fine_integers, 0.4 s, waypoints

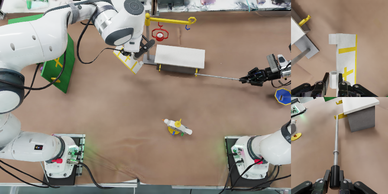R 387 -535 87, -4 83 -55, 94 -15 -29, 19. L 481 123 252, 12 12 -99, -70 71 1, 18. Camera -38 26 1051, 32 2 -95, 0 -100 -2
38706,-53543,8712,-18071,-13133,-6594,1924,48145,12266,25150,-11260,27644,1081,1841

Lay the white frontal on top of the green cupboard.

38737,-53509,8805,-18068,-13134,-6603,0,54704,27751,31498,-7864,28582,4825,0
